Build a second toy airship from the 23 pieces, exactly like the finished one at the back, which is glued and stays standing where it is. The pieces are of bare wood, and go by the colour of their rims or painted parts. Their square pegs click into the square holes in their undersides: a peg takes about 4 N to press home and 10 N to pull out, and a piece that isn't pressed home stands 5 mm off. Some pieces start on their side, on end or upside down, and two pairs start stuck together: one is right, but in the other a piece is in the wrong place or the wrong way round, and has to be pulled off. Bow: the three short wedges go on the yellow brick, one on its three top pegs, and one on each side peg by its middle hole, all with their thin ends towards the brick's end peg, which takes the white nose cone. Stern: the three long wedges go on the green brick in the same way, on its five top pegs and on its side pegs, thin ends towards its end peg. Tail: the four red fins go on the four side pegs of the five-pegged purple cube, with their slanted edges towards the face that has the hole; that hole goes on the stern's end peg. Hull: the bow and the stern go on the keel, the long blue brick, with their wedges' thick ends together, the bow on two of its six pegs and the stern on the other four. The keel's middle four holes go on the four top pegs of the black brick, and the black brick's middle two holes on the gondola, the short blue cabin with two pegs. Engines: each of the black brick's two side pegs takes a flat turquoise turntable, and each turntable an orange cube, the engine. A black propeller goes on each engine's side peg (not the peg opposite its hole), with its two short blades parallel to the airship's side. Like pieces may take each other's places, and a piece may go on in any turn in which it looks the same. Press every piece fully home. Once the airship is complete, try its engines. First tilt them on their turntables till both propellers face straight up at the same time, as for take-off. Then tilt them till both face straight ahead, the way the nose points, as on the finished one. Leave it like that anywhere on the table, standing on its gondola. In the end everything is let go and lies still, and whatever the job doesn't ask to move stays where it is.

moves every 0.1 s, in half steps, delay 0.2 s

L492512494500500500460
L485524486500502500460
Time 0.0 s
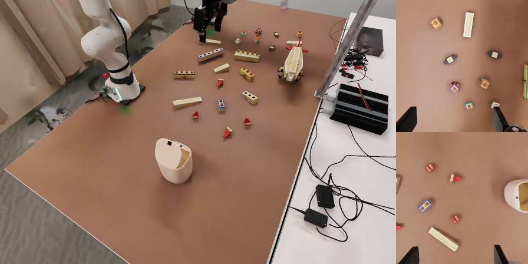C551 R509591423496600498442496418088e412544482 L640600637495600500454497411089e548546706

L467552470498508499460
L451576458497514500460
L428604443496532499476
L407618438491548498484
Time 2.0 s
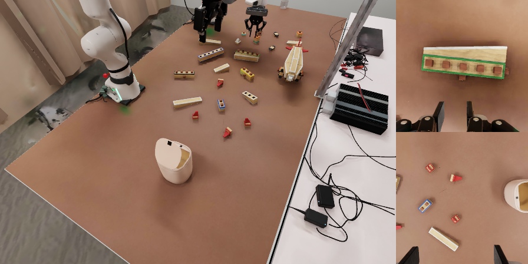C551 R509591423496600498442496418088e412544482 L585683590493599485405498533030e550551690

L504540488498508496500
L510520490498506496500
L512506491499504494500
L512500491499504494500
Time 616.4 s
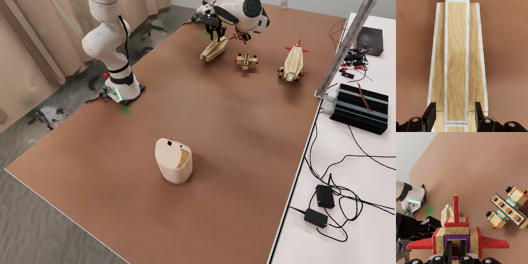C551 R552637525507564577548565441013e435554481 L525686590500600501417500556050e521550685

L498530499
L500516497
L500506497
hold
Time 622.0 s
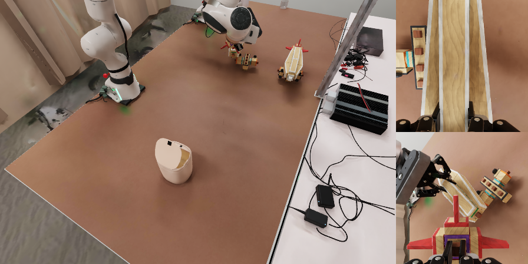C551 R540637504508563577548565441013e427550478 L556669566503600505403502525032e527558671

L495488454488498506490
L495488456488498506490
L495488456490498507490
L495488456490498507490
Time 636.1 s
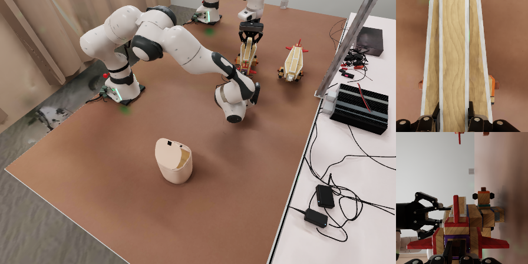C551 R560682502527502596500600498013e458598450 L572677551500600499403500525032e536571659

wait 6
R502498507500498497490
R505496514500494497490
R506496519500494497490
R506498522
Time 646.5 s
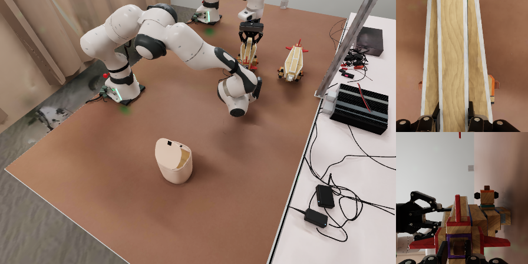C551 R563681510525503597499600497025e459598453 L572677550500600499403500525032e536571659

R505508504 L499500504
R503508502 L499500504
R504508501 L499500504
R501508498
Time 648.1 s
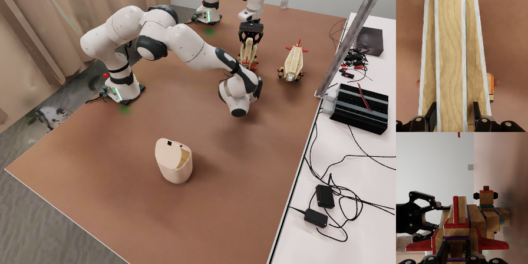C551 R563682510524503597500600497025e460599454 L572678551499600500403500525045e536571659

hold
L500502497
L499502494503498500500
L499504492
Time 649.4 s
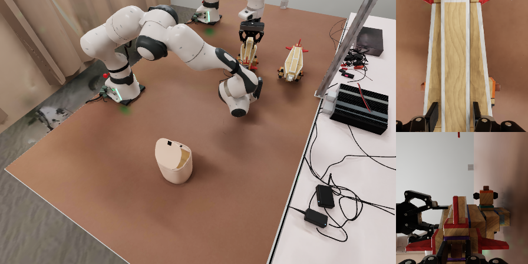C551 R563682510524503597500600497025e460599454 L573676549500600498403500524045e536572658

L498508496
L500504497
hold
hold
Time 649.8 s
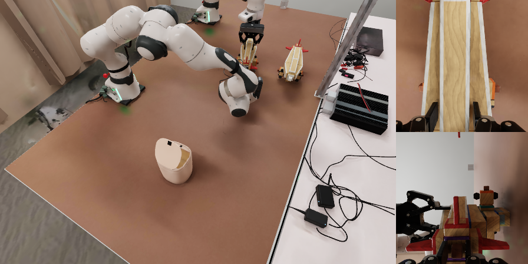C551 R563682510524503597500600497025e460599454 L572677549500600500403500523045e536573657

L500496503
L500498503
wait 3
L498498503
L498498503
R494500488 L498498503500502500460
R492500477 L498498503500502500460
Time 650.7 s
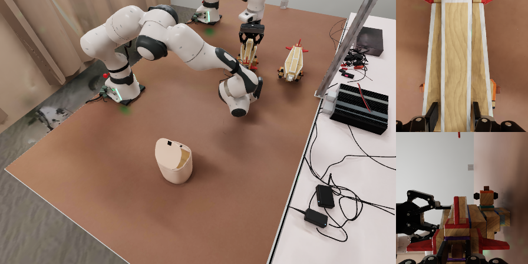C551 R563681510524503597500600497025e460599454 L572678548500600500403500522045e536574657

R486498452 L498498503500500500460
R481496428 L500498503500500500468
R482492427 L500498503500500500468
R489492432 L500498503500500500468
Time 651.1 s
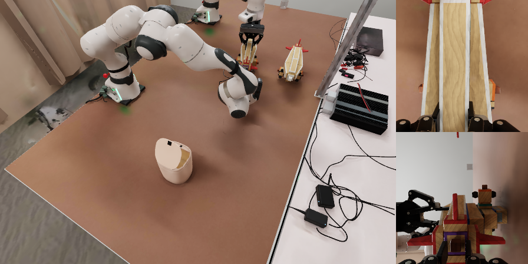C551 R562682507523504597499600496025e460599453 L572678548500600500403500522032e536574657

R494494451 L500488503
R501496468 L500478503
R504498485 L500454503
R508498493 L500428503
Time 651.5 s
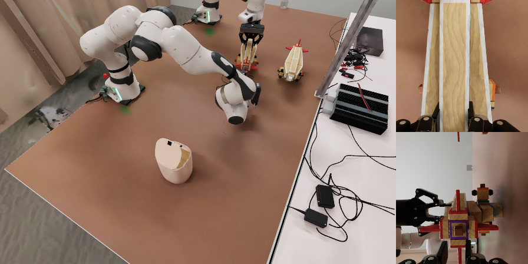C551 R559681498524504597499600497025e457598450 L572678548500600500403500522032e536574657

R506498495 L506394509
R508498496 L513368512
R506496505501500498523 L529362534
R505496516501498498523 L544370555
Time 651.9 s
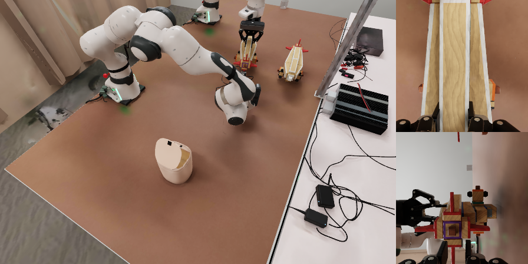C551 R559681497524504597499600497025e457598449 L571672550498600502403498522032e536571659

R500492543502492501521 L557390578499502494490
R496490569505484504508 L562406594499504494490
R490488603504472508500 L556422595500506493490
R488488623504464511500 L550430587500506493490
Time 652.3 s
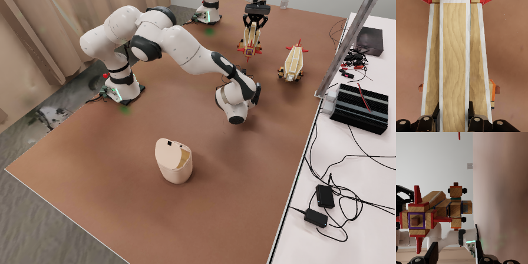C551 R558680499522503598498600497048e458598450 L576656556497600501402497521032e537564666

R493490620504466511500 L537440568500504493490
R500494607506470509500 L527450550499504492490
R505502576506480505500 L509466532499508492490
R508506549506490502500 L496480522499512492490
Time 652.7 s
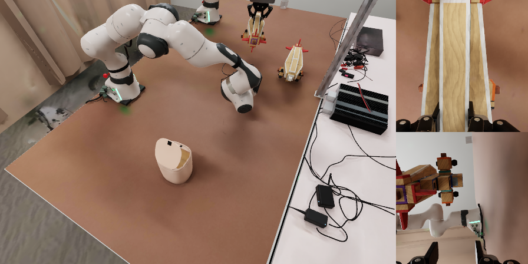C551 R554677517505503600493600497048e461598456 L582648567496600501402496521032e538557675

R511508518506498499500 L484490515498526493490
R512506501 L474494511496538492490
R512506494 L468496509494554491490
R512504494 L467494508493562490490
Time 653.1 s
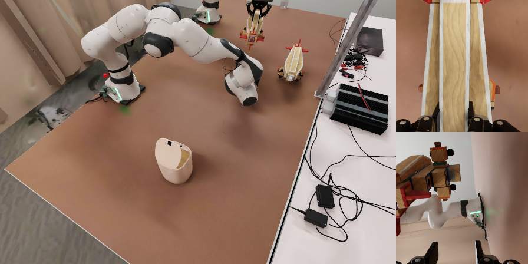C551 R553677526497503600491600497048e464600460 L580648571495600502404494527032e538555678

R512504494 L466492509493568490490
R512504494 L467490510493570490490
R510502497 L470490510492572491490
R506502499 L470490510492572491490
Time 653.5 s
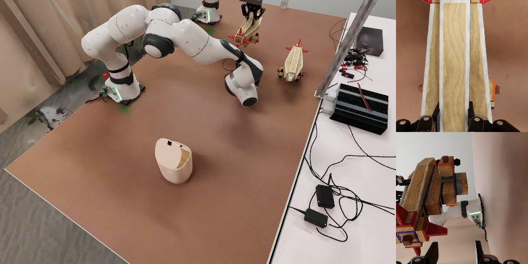C551 R554677526498502600491600498048e464601460 L573652573495600503416494554032e536553680

L473492510492572491490
L473492510492572491490
R498496516 L473492510493572492490
R497496530 L474492508493572492490
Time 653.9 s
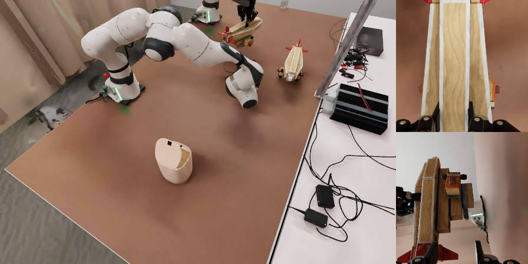C551 R555678525499500600491600500048e464603459 L566655575495600503440495580032e535552682

R495498566 L477490508492568491490
R494504598 L479490504492564491490
R495510624 L485488504492554491490
R494510635 L488486503492544491490
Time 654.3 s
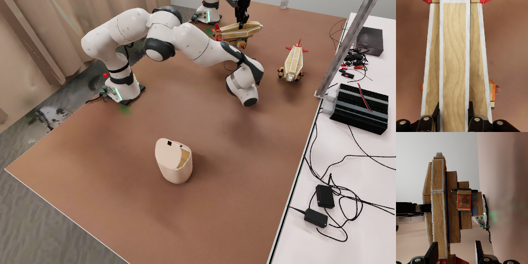C551 R555676530497499600492600501048e465603460 L558658576496600504472495596032e533551684

R495508614 L493484502492532491490
R495506584497506500500 L496482502492524491490
R496506549497508500500 L500480500492518491490
R497504528497508500500 L504478498492512491490
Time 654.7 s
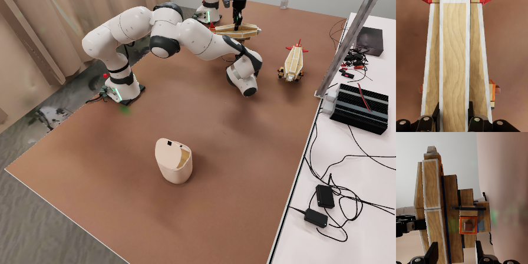C551 R555677548495499600491600500048e467603466 L554660578496600504492496600032e532550685

R498504513497508500500 L509476494493508492490
R498504509497508500500 L515474494493506492490
R498504509497508500500 L516472492493506492490
R498504509497508500500 L517472490492506491490
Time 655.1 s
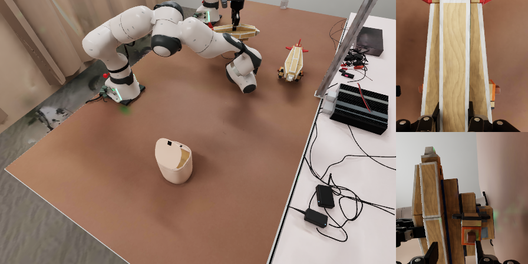C551 R555677552494499600491600500048e468603468 L551661579496600504495496600032e532549686

R498504509497508500500 L517472490492506491490
R498504509497508500500 L515474494492504494490
R494504508498506499500 L508482499495504496490
R490502507 L504492501
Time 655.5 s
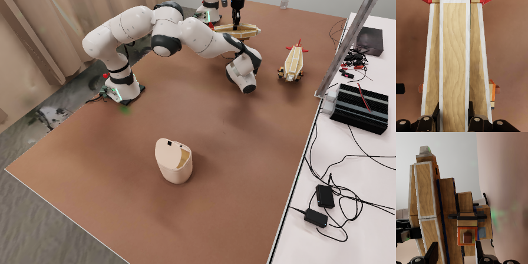C551 R555677552496499600490600501048e468603468 L553659578498600502497498600032e532549687

R490502503
R494500501 L501506498
L502506497
L501504496
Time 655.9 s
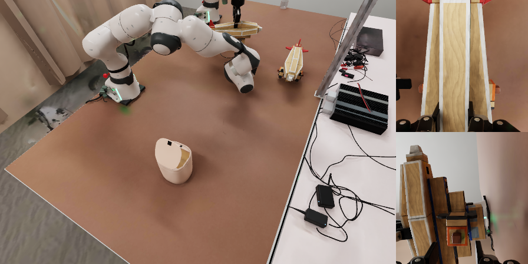C551 R555678553498499600491600500048e467601468 L553657578500600500498500600032e531548689

L501502496
L501502496
L501502496
L501502496
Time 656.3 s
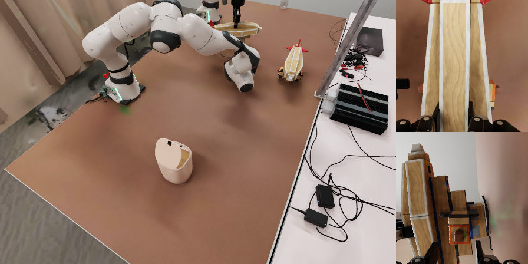C551 R554677553498501600491600499048e467599469 L553657578500600500498500600032e531548689

L501502496
L501502496
R502502524 L501502496
R501500548502502501500 L501502496
R500502563 L501502496
R498500566 L501500496
R498498559 L501500496
R501496546 L501498496
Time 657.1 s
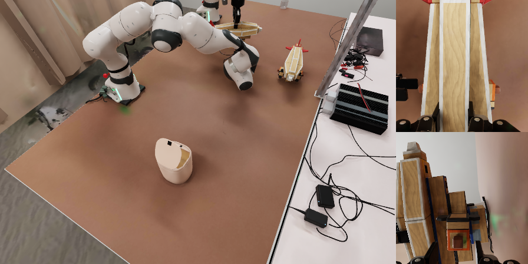C551 R554678559498500600491600499048e468599471 L554658578500600501498499600032e531548688

R502496531 L501498496
R503496522 L500498497
R503496512
R505496506
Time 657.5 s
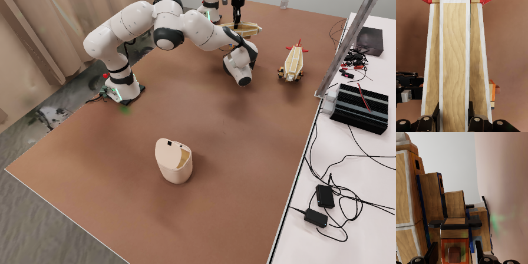C551 R554678567498501600491600499048e469599474 L554657578500600500498500600032e532548688

R505496504
R504496501
R504496501
R503496502
R504496501
R503496500
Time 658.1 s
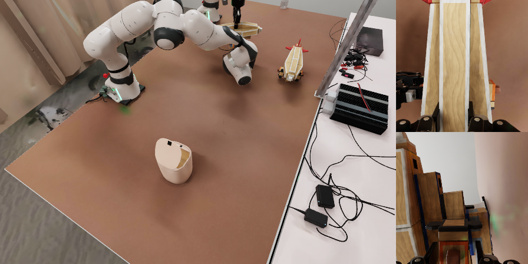C551 R554678568498501600491600499048e469599475 L554657577500600500498500600032e532548688

R502496497
R502498497
R501500496
hold
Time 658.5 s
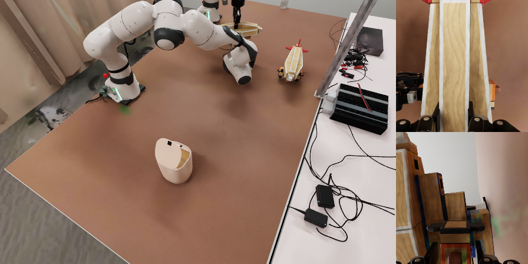C551 R554677568499500600491600499048e469599474 L554657577500600500498500600032e532548688

hold
hold
hold
hold
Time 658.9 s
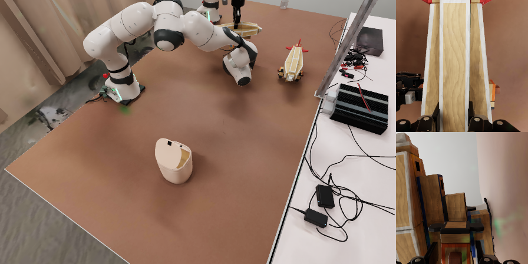C551 R554677568499500600491600500048e469600474 L554658578500600501498499600032e532548688

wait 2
R500500500498500499460
R500500500498500499460
R500500500498500499460
R499498502500500500468
R499498502499500502468
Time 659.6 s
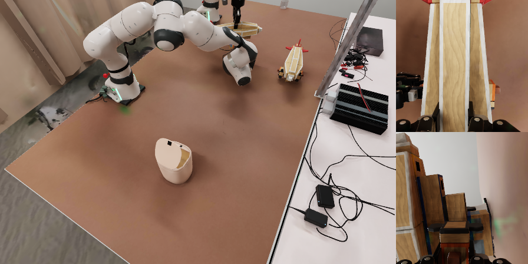C551 R554678568499500600491600500032e469600474 L554657578500600501498499600032e532548688

R499498502499500502468
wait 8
R500500497500498487490
R499502494499498474490
R499502494501498456490
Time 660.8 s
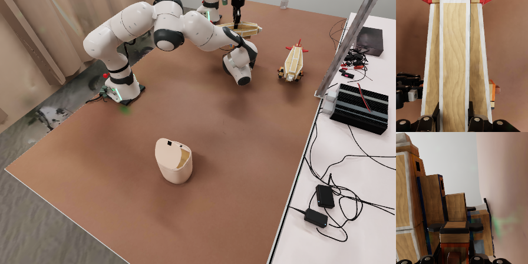C551 R554678568499500600491600500032e469600474 L554657578500600501498499600032e532548688

R499502494500498443490
R499502494500498433490
R499502494501498426490
R499502494500498417490
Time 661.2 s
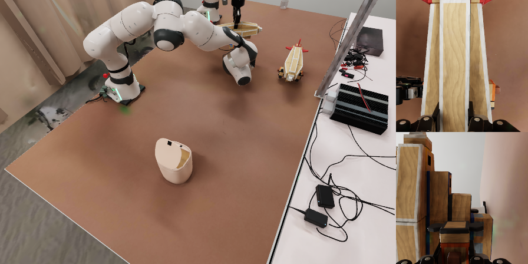C551 R554678568500500600511599500032e469600474 L554657578500600501498499600032e532548688

R499502494500498413490
R499502494502500411490
R499502494501500408490
R499502494503500410490
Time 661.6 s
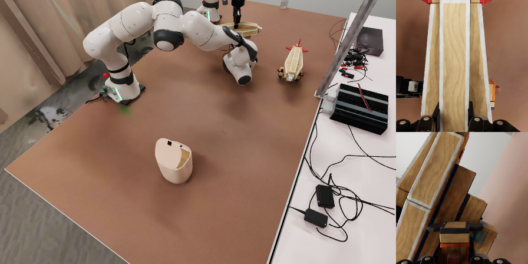C551 R555678568499501600550587500032e468600473 L554657578500600501498499600032e532548688

R499502494503498410490
R499502494503498412490
R501502496504498415490
R501502496503498422490
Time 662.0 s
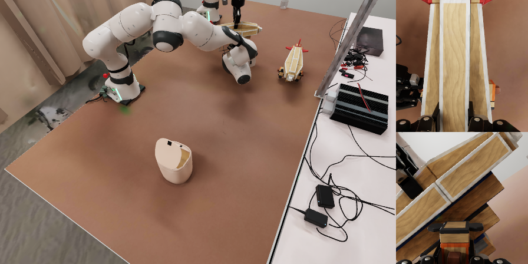C551 R554678568500501600583556500032e468599471 L554657578500600501498499600032e532548688

R502500494504498428490
R502500494505498436490
R504502495506498442490
R502502497507500460490
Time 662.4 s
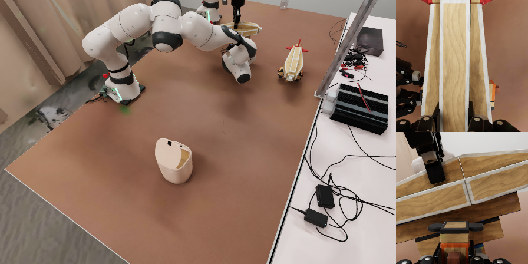C551 R554678568500502600598520500032e467599470 L553657578500600501499499600032e532548688

R502502497507500478490
R502502497507500488490
R502502497506498492490
R502502497505498494490
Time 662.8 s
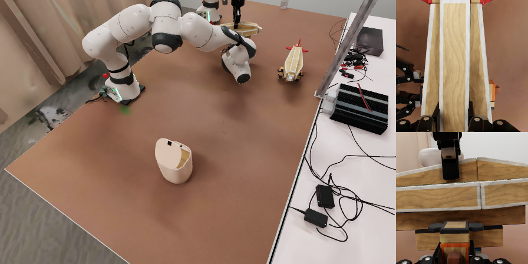C551 R554678568500502600600503500032e467599469 L553657578500600501499499600032e532548688

R502502497505498494490
R502502497506498495490
R504502495
R505502496
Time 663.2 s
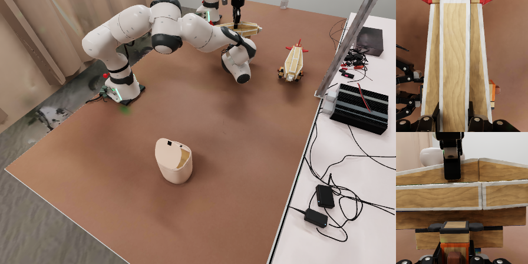C551 R554678567500501600600500500032e467600468 L553657577500600501499499600032e532548688

R505502496
R505500496
R505500496
R504500498
